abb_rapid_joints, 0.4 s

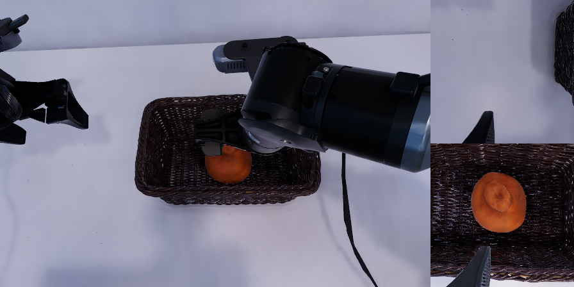R joints 58 92 -73 -23 63 66, 253 -47 204, 40 0 -92, 1 -100 0, 99. L joints -3 76 -61 -17 67 0, 271 239 216, 19 -29 -94, 3 -95 30, 98. Camera 1 1 619, 51 2 -86, -1 -100 -3
T_ROB_R: MoveAbsJ [58.0,92.3,-72.5,-23.4,62.6,66.0], vmax, fine, tool0;
T_ROB_R: g_MoveTo 98.6;
T_ROB_L: MoveAbsJ [-2.6,76.5,-60.8,-16.9,67.0,0.5], vmax, fine, tool0;
T_ROB_L: g_MoveTo 98.3;

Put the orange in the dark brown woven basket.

T_ROB_R: MoveAbsJ [58.1,92.4,-73.3,-23.0,63.9,65.4], vmax, fine, tool0;
T_ROB_R: g_MoveTo 99.8;
T_ROB_L: g_MoveTo 99.8;
